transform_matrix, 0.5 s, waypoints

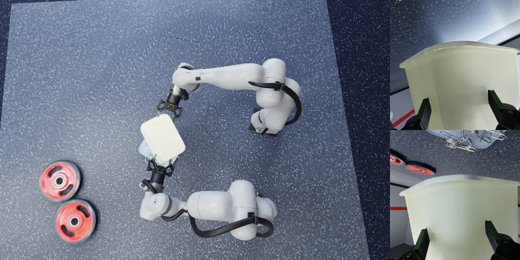R 627 -60 324, 14 91 -38, -95 2 -30, 88. L 574 150 307, 11 -92 -39, 96 -1 30, 88. Camera 394 99 1445, 4 -13 -99, -96 -29 0
right matrix: 0.264 -0.954 0.140 0.627 -0.404 0.023 0.915 -0.060 -0.876 -0.298 -0.379 0.324; gripper: 0.088
left matrix: 0.276 0.955 0.109 0.574 0.402 -0.012 -0.916 0.150 -0.873 0.296 -0.387 0.307; gripper: 0.088

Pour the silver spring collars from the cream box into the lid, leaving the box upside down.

right matrix: 0.111 -0.992 0.061 0.562 -0.431 0.007 0.902 -0.086 -0.896 -0.127 -0.427 0.302; gripper: 0.087
left matrix: 0.117 0.992 0.052 0.515 0.432 -0.004 -0.902 0.103 -0.894 0.127 -0.429 0.295; gripper: 0.087
